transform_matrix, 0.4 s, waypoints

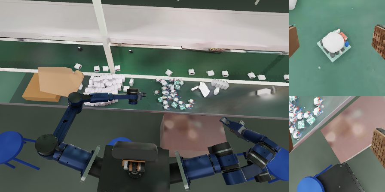R 237 -502 374, 56 1 -83, -52 -78 -36, 75. L 609 43 77, 70 -6 -71, -9 -100 0, 71. Camera -125 -29 1229, 52 2 -85, 7 -100 2
right matrix: 0.649 -0.517 0.559 0.237 -0.627 -0.779 0.008 -0.502 0.431 -0.356 -0.829 0.374; gripper: 0.075
left matrix: 0.709 -0.088 0.700 0.609 -0.063 -0.996 -0.062 0.043 0.703 0.000 -0.712 0.077; gripper: 0.071

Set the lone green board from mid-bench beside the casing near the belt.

right matrix: 0.649 -0.516 0.559 0.237 -0.627 -0.779 0.008 -0.502 0.432 -0.356 -0.829 0.373
left matrix: 0.687 -0.255 0.680 0.621 -0.180 -0.967 -0.181 0.045 0.704 0.002 -0.710 0.042; gripper: 0.056
